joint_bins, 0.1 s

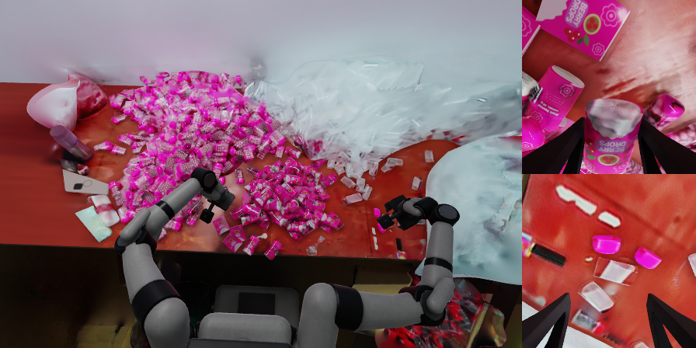R joints -22 71 -9 -71 -27 -53 -76, 405 -522 122, 0 0 -100, 87 50 0, 64. L joints -53 34 -57 -82 -92 -71 -25, 460 141 74, 8 -3 -100, 46 89 1, 42. Camera 68 -37 1138, 44 2 -90, 4 -100 -1

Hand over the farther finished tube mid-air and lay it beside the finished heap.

128 128 128 128 128 128 128 182 128 127 128 128 127 127 130 87
